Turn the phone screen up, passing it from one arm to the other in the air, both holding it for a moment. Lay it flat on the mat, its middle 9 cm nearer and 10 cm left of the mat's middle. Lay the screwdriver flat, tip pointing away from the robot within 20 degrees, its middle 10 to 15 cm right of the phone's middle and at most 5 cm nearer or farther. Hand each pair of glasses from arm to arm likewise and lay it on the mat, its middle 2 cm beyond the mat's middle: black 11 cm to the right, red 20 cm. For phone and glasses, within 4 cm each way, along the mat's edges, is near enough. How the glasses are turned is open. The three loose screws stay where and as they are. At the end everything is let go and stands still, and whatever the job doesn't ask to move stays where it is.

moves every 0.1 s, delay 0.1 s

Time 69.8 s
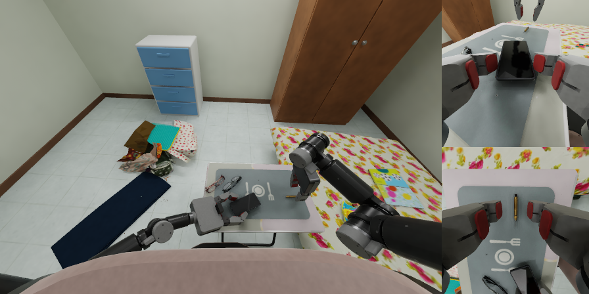C549 R606691336520598501499501400058e608604281 L531698321582545534537503407061e413624243 E500548

R500500500500500500506
hold
hold
hold
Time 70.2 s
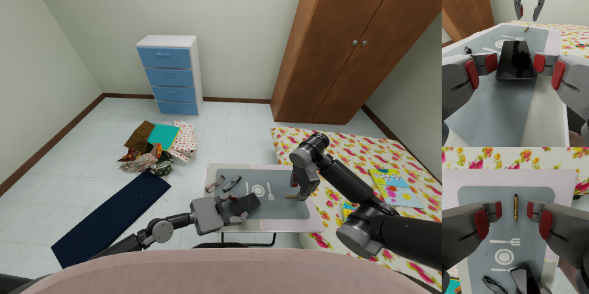C549 R606691336520598501499501400062e608604281 L531698321582545534537503407061e413624243 E500548

hold
R500501500500500500507
hold
hold
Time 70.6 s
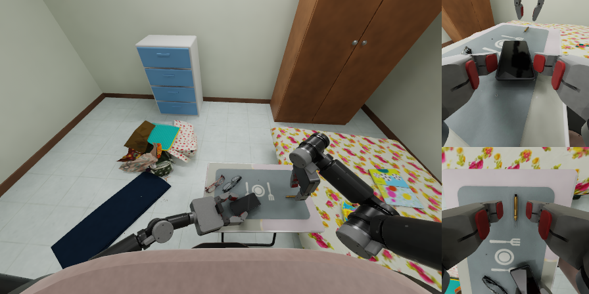C549 R606691336520598501499501400062e608604281 L531698321582545534537503407061e413624243 E500548

hold
hold
R500500500500500500506 Le503500496
Le503500496
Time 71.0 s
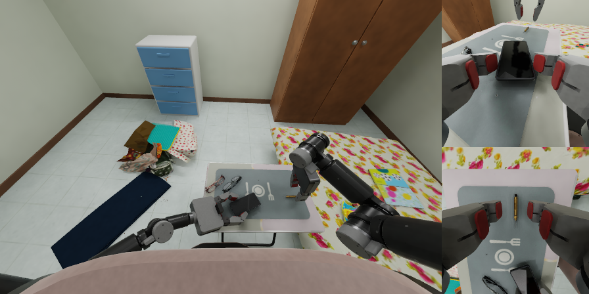C549 R606691336520598501499501400059e608604281 L531698320582545534537503407061e413623242 E500548

R500500500500500500505
hold
L500502500
L500505500
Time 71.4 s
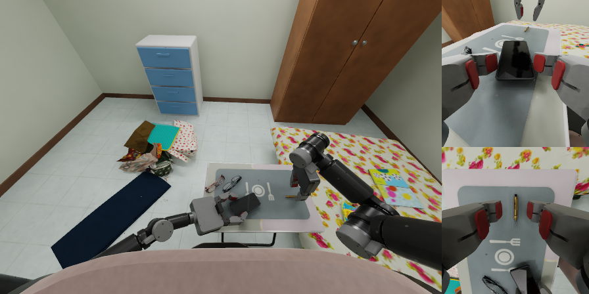C549 R606691336520598501499501400064e608604281 L531698320582545535538502407061e414623242 E500548

L500504500500500501528
R500500500500500500506 L500501500500500501528
L501499500500500500528
hold
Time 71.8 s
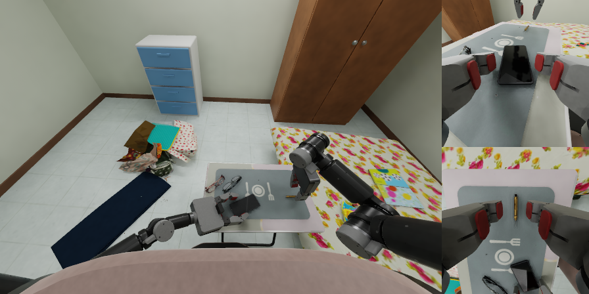C549 R606691336520598501499501400064e608604281 L531699321582546535537503407080e415623242 E500548

hold
hold
R500501500500500500507
hold
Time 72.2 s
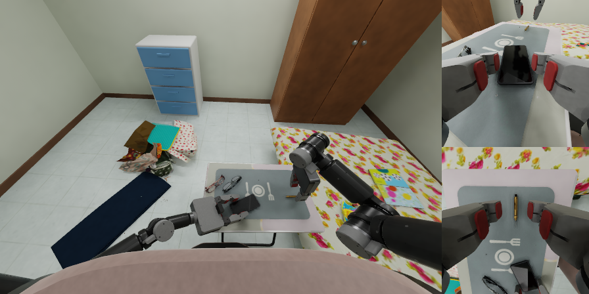C549 R606691336520598501499501400059e608604281 L531699321582546535537503407079e415623242 E500548

hold
hold
hold
R500500500500500500506
